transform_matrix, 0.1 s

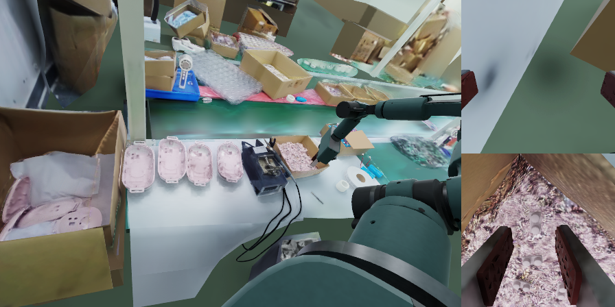R 331 -840 55, 1 0 -100, -35 94 0, 27. L 512 397 -186, 55 -1 -84, -1 -100 0, 86. Base. Head -47 55. Camera 290 -38 641, 32 -62 -72, -68 -68 28
right matrix: -0.937 -0.348 0.008 0.331 -0.348 0.937 0.004 -0.840 -0.009 0.001 -1.000 0.055; gripper: 0.027
left matrix: 0.837 -0.014 0.547 0.512 -0.011 -1.000 -0.008 0.397 0.547 0.001 -0.837 -0.186; gripper: 0.086
base: 0.000 0.000 0.000
head: -0.823 0.963

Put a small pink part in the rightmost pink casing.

right matrix: -0.938 -0.348 0.008 0.331 -0.348 0.938 0.004 -0.840 -0.009 0.001 -1.000 0.044; gripper: 0.026
